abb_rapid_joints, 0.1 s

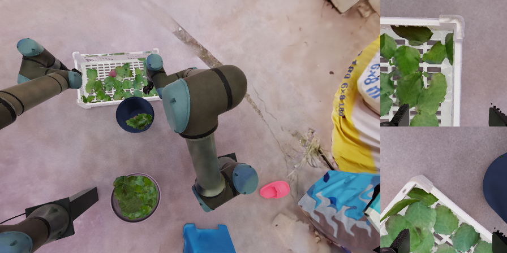R joints 101 -41 102 -153 -86 -24, 578 -141 222, 1 9 -100, -59 81 7, 87. L joints 72 -30 81 -141 -90 -13, 720 315 194, 0 0 -100, 7 100 0, 87. Camera 197 -120 1195, 9 -20 -98, -23 -96 17
T_ROB_R: MoveAbsJ [100.9,-40.7,101.6,-153.3,-85.6,-24.5], vmax, fine, tool0;
T_ROB_R: g_MoveTo 87.2;
T_ROB_L: MoveAbsJ [72.0,-30.1,80.9,-141.3,-90.4,-13.2], vmax, fine, tool0;
T_ROB_L: g_MoveTo 87.2;

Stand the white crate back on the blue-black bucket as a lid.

T_ROB_R: MoveAbsJ [99.0,-36.5,93.8,-148.8,-87.5,-9.6], vmax, fine, tool0;
T_ROB_R: g_MoveTo 87.6;
T_ROB_L: g_MoveTo 87.6;
